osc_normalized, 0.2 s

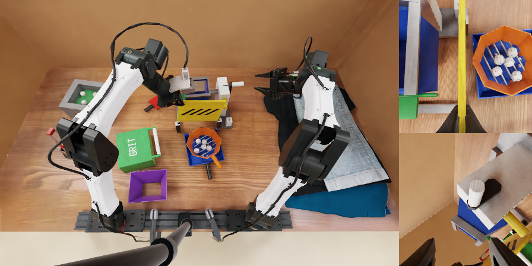R 458 -271 240, 52 70 -48, -62 -8 -78, 43. L 379 15 220, 5 -52 -85, -100 -9 0, 5. Camera -48 -50 805, 46 0 -89, 0 -100 0

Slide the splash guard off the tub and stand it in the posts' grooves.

[0.000, 0.000, 0.000, 0.000, 0.000, 0.000, 0.07, -0.009, -0.006, -0.022, 0.000, 0.000, 0.000, 1.00]
